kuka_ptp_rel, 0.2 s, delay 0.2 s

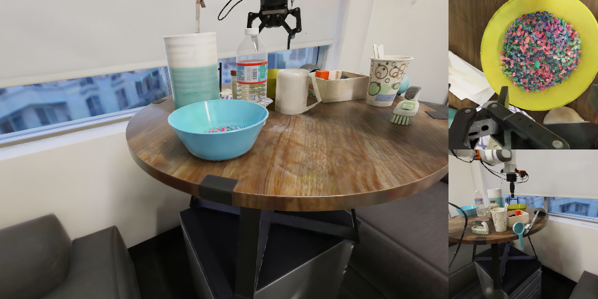R joints 6 33 -14 -62 7 94 -136, 713 -37 135, -1 0 -100, -75 -66 1, 85. Camera 197 490 193, 74 -48 -47, -57 -82 -6

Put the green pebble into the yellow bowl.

END
